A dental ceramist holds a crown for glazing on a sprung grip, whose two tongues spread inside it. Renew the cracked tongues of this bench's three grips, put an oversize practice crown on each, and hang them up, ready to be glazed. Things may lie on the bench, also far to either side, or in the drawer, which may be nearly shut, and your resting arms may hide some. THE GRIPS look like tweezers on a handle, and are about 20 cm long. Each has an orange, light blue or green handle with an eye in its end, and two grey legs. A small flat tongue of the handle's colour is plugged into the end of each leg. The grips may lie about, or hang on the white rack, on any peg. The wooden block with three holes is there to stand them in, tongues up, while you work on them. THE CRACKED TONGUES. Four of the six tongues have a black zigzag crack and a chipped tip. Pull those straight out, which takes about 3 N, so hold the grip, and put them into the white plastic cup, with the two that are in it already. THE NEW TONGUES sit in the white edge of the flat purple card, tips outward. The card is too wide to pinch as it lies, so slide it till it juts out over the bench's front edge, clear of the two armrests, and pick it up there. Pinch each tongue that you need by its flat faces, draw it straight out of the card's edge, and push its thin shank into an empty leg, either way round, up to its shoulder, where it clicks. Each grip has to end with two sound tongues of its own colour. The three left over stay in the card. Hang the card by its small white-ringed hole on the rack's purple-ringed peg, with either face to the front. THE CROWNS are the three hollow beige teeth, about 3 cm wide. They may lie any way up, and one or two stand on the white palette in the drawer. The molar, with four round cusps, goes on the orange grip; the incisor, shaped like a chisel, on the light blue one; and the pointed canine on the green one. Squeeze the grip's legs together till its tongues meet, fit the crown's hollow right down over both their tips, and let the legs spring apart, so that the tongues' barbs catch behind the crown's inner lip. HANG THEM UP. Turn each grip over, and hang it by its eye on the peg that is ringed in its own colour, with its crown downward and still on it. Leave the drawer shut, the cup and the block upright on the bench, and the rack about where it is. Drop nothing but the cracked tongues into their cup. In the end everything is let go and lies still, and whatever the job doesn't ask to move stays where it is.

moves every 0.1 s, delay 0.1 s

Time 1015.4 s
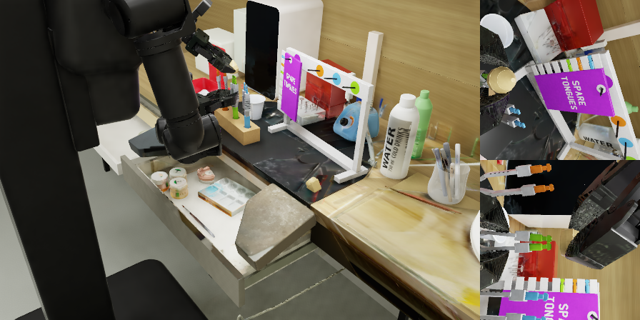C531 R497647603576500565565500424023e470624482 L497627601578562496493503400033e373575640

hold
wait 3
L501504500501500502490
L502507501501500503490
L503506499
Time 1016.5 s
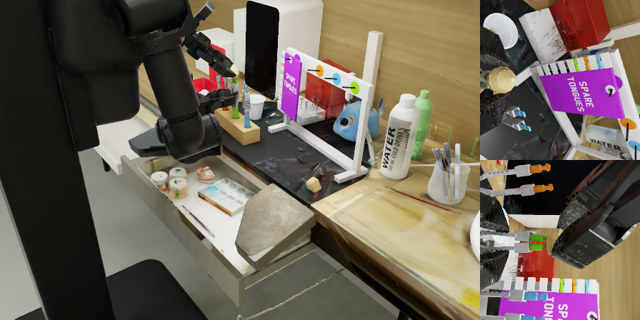C531 R497646603576500565565500424023e470623482 L497631602577564497493504400033e374576640

L500508499
L500505499
L500502499
L499502499
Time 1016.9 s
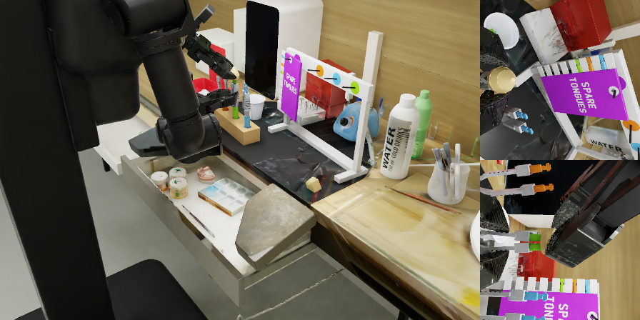C531 R497647603576500565565500424023e470623482 L498632602577564497493504400033e374577640

L499502499
L499502499
L499502499
L499502499
L499502499
L499502499
L499501499
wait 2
R500500500500500500515
R500500500500500500515
R499499500500500500513
R499500501500500500505
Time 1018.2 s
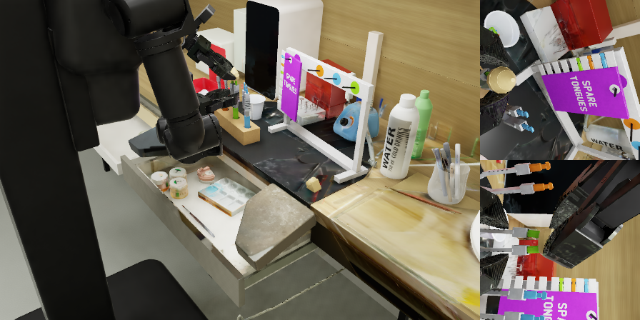C531 R497646603576499565565500424036e470623482 L497633601577564497493504400033e374577640

R499502500
R499502500
hold
hold
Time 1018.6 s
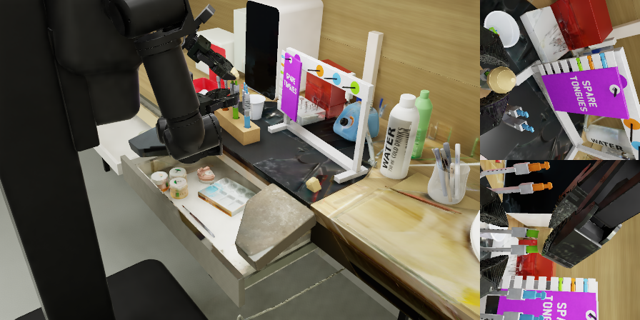C531 R497646603576499565565500424037e470623482 L497633601577564497493504400033e374577640

L500500501501500500516
L500500501501500500516
L500500500500500500514
L503496500500500499507
L502497500
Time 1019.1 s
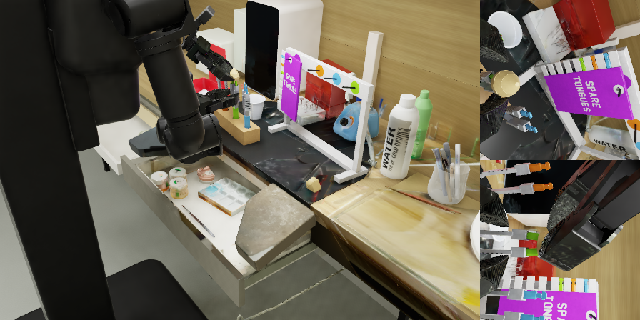C531 R497646603576500565565499424037e470623482 L497634601576565497493504400047e374577640

L502497500
L502497500
L502498499
L501499499
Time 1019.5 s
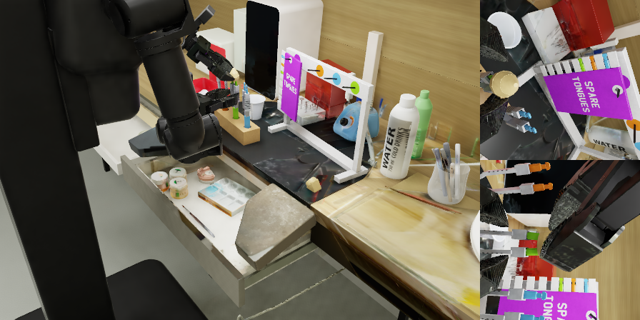C531 R497646603576500565565500424037e470623482 L497633601576565497493504400048e374577640

hold
R498507500501496500500 L490490501
R498513499501494500500 L482482502
R500517496500494499500 L481480503
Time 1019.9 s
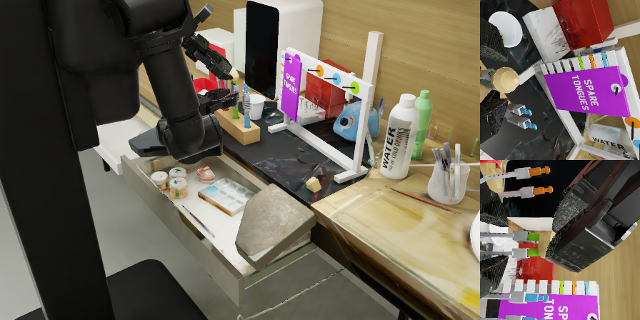C531 R496649603573499568568501427037e470623481 L493630601576565497493504400048e371574640

R500512497501495499500 L484484502
R501509498500496499500 L488488501
R501509499500495499500 L494493500
R500510499501495499500 L498497500
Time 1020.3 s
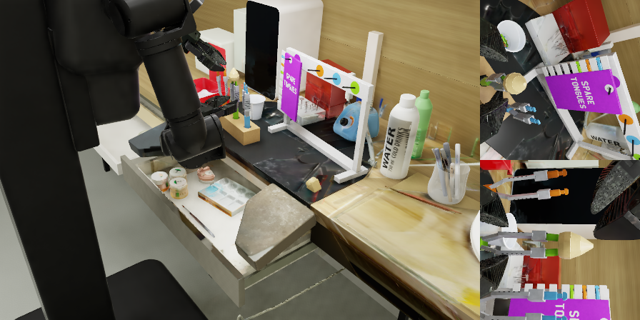C531 R495653603567497574574502433037e472623479 L489625602576565497493504400048e366568640

R501511498500496499500
R500509498500496499500e508498500
R501507499500496499500e509498501
R501507499500496498500
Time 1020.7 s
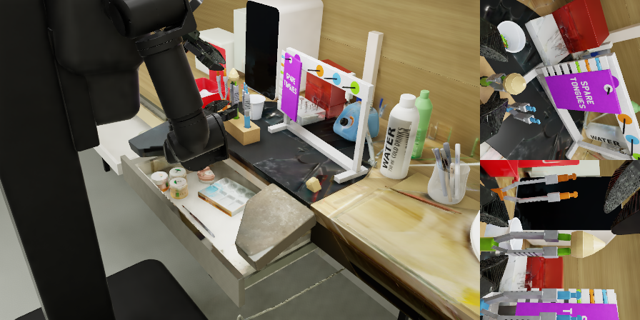C531 R495656602563497577577502437037e473623479 L489625602576565497493504400048e366568640

R501506499501496499500
R501505499
R502502499
hold
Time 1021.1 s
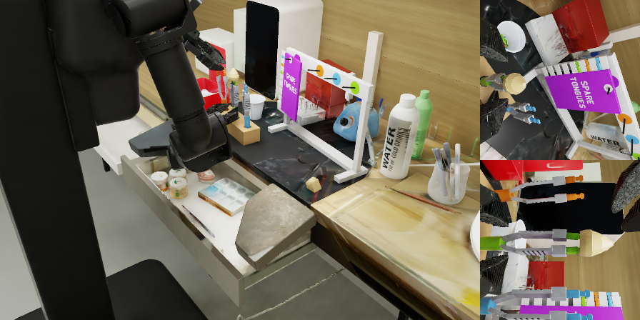C531 R495658602561496579579502439037e474623480 L489625602576565497493504400048e366568640

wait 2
R502503502500500499500
R504506503500500498500
R504506504
R504505504500501498500
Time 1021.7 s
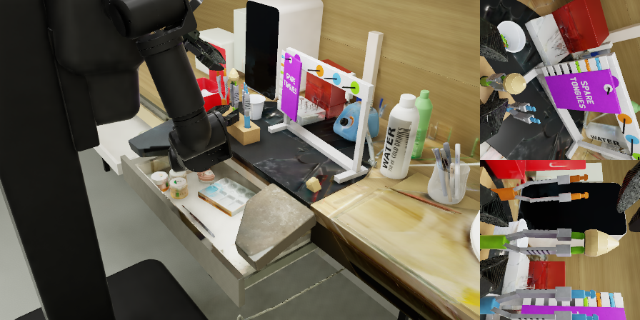C531 R496660603560495580580500439037e473623481 L489625602576565497493504400048e366568640

R504505504
R504505503
R503503503500501499500
R502501502500501499464
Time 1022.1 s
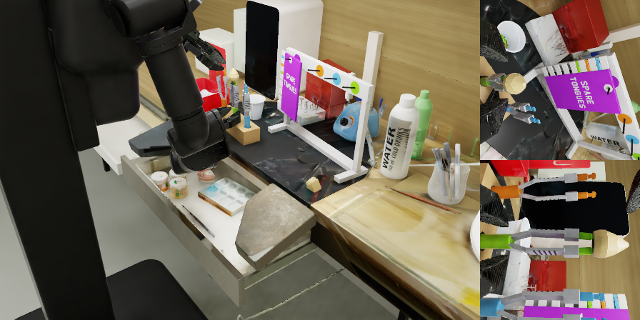C531 R497662604561494579579499439037e472623484 L489625602576565497493504400048e366568640

R501499501500500499464
R502499500500500500473
R501500500500500500482
R501500500500500500482
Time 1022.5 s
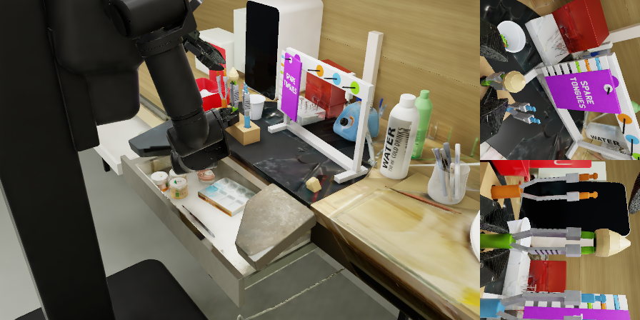C531 R497662604561494579579499439019e473623483 L489625602576565497493504400048e366568640

R501500500500500500482
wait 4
R500485500 L497506500500497500500
R500470500 L494511501500494499500
R500460499 L489517499500493500500
R500473499 L491514498500496501500
